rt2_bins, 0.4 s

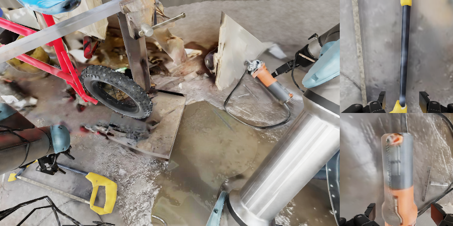R 696 -488 139, 16 33 -93, -50 84 21, 88. L 285 410 74, -21 -28 -94, 96 -26 -14, 56. Camera 79 -2 850, 50 1 -87, 1 -100 -1

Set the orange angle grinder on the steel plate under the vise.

0 128 129 116 128 128 130 0 128 128 128 128 128 128 93
